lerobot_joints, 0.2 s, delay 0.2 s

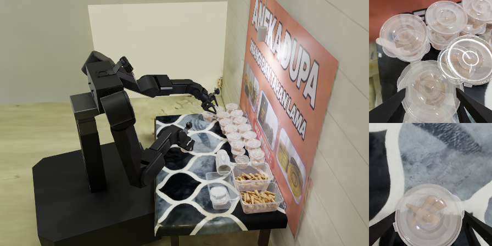R joints -9 2 37 -92 -6 -7 69, 384 18 32, 43 26 -87, 51 -86 0, 86. L joints 52 -16 -18 26 14 -40 -28, 669 230 79, 58 -41 -70, -56 -83 1, 63. Camera -199 -1445 1264, 30 77 -56, 93 -37 0
{"right_j1.pos": -9.4, "right_j2.pos": 2.1, "right_j3.pos": 37.1, "right_j4.pos": -92.5, "right_j5.pos": -6.5, "right_j6.pos": -7.5, "right_j7.pos": 69.0, "right_grip.pos": 86, "left_j1.pos": 52.0, "left_j2.pos": -15.7, "left_j3.pos": -18.1, "left_j4.pos": 26.1, "left_j5.pos": 14.0, "left_j6.pos": -40.1, "left_j7.pos": -27.8, "left_grip.pos": 63}

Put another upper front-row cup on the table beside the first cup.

{"right_j1.pos": -9.4, "right_j2.pos": 2.2, "right_j3.pos": 37.1, "right_j4.pos": -92.7, "right_j5.pos": -6.5, "right_j6.pos": -7.5, "right_j7.pos": 68.9, "right_grip.pos": 88, "left_j1.pos": 52.0, "left_j2.pos": -15.7, "left_j3.pos": -18.1, "left_j4.pos": 26.1, "left_j5.pos": 14.0, "left_j6.pos": -40.1, "left_j7.pos": -27.9, "left_grip.pos": 57}
